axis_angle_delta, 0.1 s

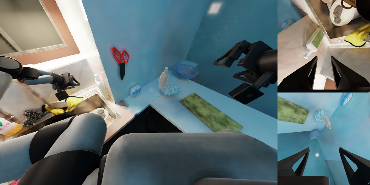R 324 -254 441, 79 1 -62, 30 87 39, 89. L 467 458 247, 54 -18 -83, -20 92 -33, 39. Base. Camera 63 61 591, 70 -1 -72, -1 -100 0

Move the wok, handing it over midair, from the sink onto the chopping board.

left position: 0.0 0.7 -2.8; rotation: 0.15 0.98 0.12 5.8
